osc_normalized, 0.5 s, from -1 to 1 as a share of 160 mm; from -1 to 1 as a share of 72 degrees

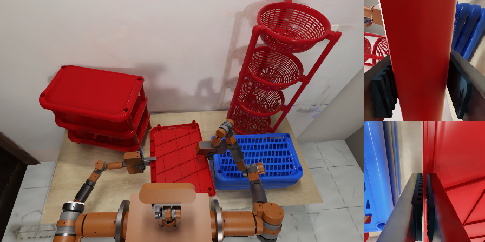R 407 -196 294, 5 12 -99, -10 99 12, 3. L 382 108 279, 12 -99 1, -19 -3 -98, 33. Camera -127 -26 1444, 56 -2 -83, -1 -100 2

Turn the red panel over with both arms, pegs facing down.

[0.008, 0.007, 0.089, 0.112, 0.023, -0.001, 0.33, -0.004, 0.005, -0.019, -0.001, 0.001, 0.000, 1.00]
